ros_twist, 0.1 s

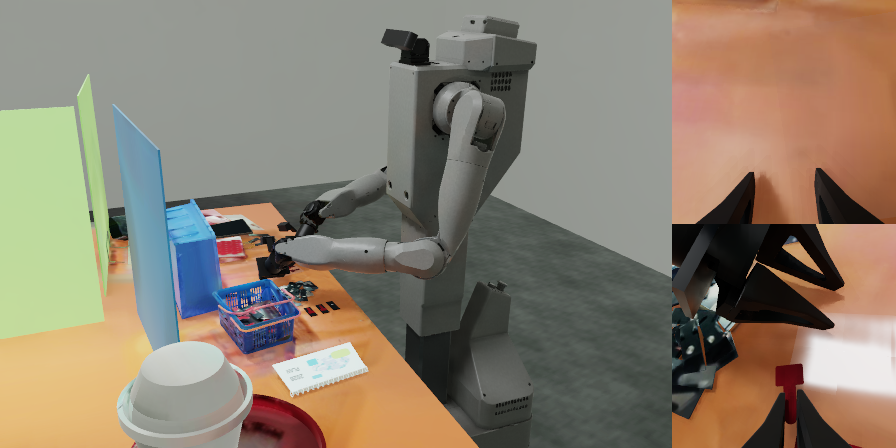R 454 -163 38, 61 49 -62, 42 -87 -26, 7. L 542 -143 16, 13 -73 -67, -99 -11 -7, 37. Camera 954 1706 883, -32 -88 -34, -94 34 0

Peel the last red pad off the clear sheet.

right_twist: {linear: {x: 0.023, y: -0.042, z: 0.043}, angular: {x: -0.05, y: 0.00, z: 0.69}}
right_gripper: {position: 0.004}
left_twist: {linear: {x: -0.010, y: 0.003, z: 0.002}, angular: {x: -0.04, y: 0.01, z: -0.14}}
left_gripper: {position: 0.038}
